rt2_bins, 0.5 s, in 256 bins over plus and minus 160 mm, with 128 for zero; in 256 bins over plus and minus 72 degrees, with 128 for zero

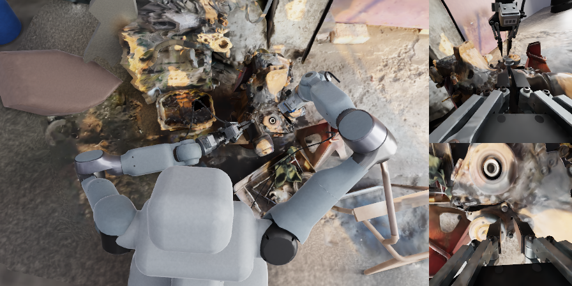R 593 -330 399, 26 9 -96, 69 67 26, 20. L 472 -170 454, 57 -81 -17, -81 -51 -29, 6. Camera -49 -39 1575, 35 1 -94, 6 -100 1

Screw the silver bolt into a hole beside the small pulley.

0 109 135 171 107 128 213 202 164 66 130 126 127 128 255
